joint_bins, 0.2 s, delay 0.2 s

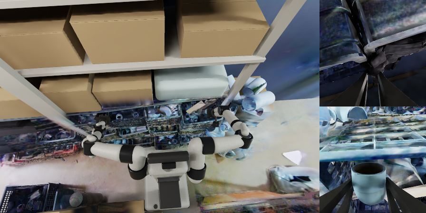R joints -48 75 -62 -92 -91 -41 -9, 411 -410 965, 32 -2 -95, 2 100 -2, 51. L joints -62 65 -101 -72 -96 22 -9, 471 466 980, 83 15 -53, 0 96 27, 16. Camera -139 35 2209, 47 -2 -88, -8 -100 -2

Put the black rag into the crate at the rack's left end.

128 128 128 128 128 128 128 31 128 128 128 129 128 128 128 0
